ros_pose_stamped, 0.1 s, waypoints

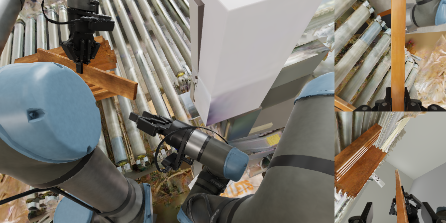R 296 211 242, 25 97 0, -56 15 82, 69. L 394 428 299, -62 12 -78, -76 15 63, 16. Camera 67 -10 743, 45 24 -86, 27 -96 -13
right_pose: {position: {x: 0.2964, y: 0.2105, z: 0.2423}, orientation: {x: -0.125, y: 0.696, z: 0.641, w: 0.297}}
right_gripper: {position: 0.0694}
left_pose: {position: {x: 0.3936, y: 0.4282, z: 0.2988}, orientation: {x: 0.600, y: -0.727, z: -0.256, w: 0.214}}
left_gripper: {position: 0.0163}

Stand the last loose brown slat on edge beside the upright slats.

right_pose: {position: {x: 0.2965, y: 0.2110, z: 0.2416}, orientation: {x: -0.125, y: 0.698, z: 0.640, w: 0.297}}
right_gripper: {position: 0.0696}
left_pose: {position: {x: 0.4017, y: 0.4614, z: 0.2469}, orientation: {x: 0.661, y: -0.697, z: -0.206, w: 0.189}}
left_gripper: {position: 0.0000}
